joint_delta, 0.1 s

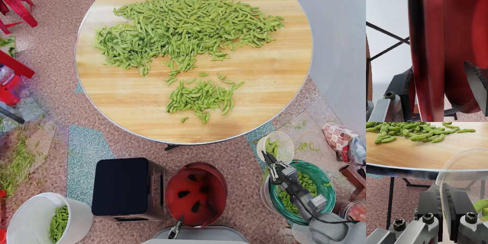R joints -64 -7 -35 125 50 44 22, 368 -246 45, 86 45 -25, 46 -89 1, 8. L joints 80 -78 19 -29 71 4 -74, 135 80 -371, 87 -46 -20, -21 3 -98, 42. Camera 143 -4 880, 38 7 -92, 2 -100 -6

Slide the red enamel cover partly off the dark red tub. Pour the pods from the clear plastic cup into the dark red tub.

R488541487475470504513492 L508507501481501500484483
